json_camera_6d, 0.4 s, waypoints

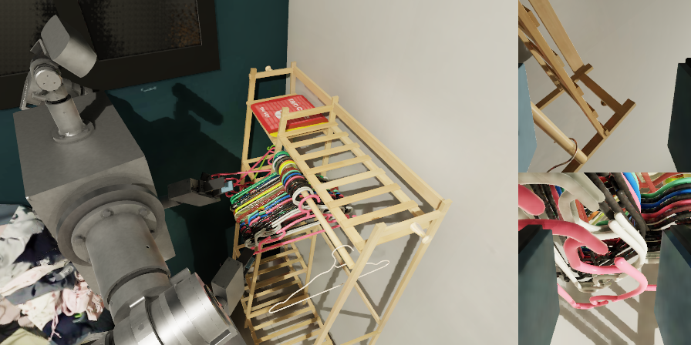R -31 249 924, 47 -60 65, -1 -74 -67, 30. L -101 36 923, 89 -26 -38, -44 -24 -87, 41. Camera 955, 0 -74 -67
{"right": {"position": [-0.031, 0.249, 0.924], "rotation": [-0.884, -0.305, 0.353, -0.010, -0.743, -0.669], "gripper": 0.030}, "left": {"position": [-0.101, 0.036, 0.923], "rotation": [-0.136, -0.936, 0.324, -0.436, -0.237, -0.868], "gripper": 0.041}}

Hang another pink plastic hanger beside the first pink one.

{"right": {"position": [-0.045, 0.245, 0.911], "rotation": [-0.884, -0.309, 0.351, -0.006, -0.744, -0.669], "gripper": 0.030}, "left": {"position": [-0.101, 0.036, 0.923], "rotation": [-0.137, -0.936, 0.324, -0.437, -0.236, -0.868], "gripper": 0.042}}
